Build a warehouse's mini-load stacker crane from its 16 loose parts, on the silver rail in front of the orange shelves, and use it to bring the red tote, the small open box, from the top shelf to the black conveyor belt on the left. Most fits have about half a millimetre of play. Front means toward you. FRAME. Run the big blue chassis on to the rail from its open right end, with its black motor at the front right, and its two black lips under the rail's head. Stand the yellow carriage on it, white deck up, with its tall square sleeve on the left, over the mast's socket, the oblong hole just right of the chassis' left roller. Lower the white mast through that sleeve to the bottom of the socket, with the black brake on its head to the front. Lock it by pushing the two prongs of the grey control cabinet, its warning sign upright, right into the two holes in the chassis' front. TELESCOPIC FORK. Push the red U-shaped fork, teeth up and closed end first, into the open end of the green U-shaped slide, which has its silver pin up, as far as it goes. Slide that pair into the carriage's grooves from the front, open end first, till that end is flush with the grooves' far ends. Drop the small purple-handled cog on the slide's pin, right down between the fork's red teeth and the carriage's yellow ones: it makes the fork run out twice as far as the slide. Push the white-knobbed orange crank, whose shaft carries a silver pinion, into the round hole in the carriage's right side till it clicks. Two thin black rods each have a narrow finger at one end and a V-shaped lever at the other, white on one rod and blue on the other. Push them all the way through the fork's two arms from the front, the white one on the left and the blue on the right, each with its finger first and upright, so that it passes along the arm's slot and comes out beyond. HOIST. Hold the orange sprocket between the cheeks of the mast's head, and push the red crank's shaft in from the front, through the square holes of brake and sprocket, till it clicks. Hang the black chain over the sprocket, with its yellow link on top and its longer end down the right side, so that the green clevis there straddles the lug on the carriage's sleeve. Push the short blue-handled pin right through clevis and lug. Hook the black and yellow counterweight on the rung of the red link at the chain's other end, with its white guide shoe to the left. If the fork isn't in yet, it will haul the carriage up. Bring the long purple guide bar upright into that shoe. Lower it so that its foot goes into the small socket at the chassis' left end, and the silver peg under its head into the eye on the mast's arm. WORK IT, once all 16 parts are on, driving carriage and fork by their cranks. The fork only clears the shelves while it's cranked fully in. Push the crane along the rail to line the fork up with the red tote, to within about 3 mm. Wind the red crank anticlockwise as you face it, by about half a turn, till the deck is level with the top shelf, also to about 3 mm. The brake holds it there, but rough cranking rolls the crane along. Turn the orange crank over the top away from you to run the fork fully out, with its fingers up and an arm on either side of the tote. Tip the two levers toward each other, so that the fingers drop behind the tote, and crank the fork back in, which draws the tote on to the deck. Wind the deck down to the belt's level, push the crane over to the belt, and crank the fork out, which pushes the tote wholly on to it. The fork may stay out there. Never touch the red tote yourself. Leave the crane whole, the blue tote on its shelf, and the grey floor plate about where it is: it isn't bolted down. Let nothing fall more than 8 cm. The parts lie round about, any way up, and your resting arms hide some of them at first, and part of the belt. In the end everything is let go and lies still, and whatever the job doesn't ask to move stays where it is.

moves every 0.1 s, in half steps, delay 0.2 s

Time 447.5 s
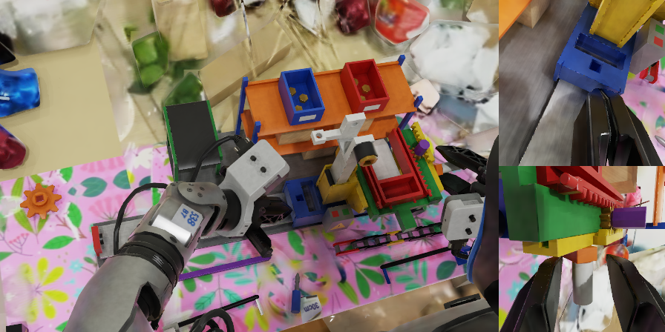C563 R580662337445545571489412546033e619599298 L532673321576559529552473419000e486622269

R512500502 L481502495
R519494494 L475496493
R526490486 L476490496
R529488485 L481486495
R528490481 L489484496
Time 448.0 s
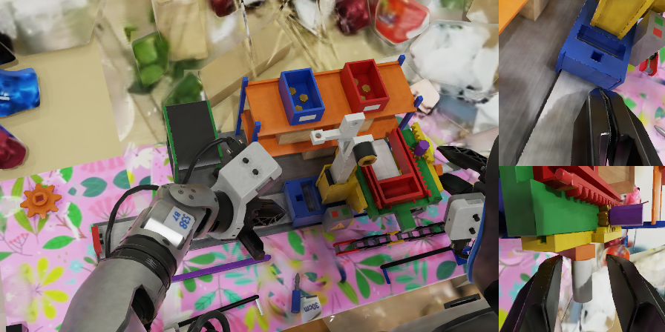C563 R581661336443543570491412547033e619598298 L528672320575560528552473419000e485621268

R529490479 L489486496
R526490480 L489490496
R527490478 L492492497
R530490477 L496496499
R529492479
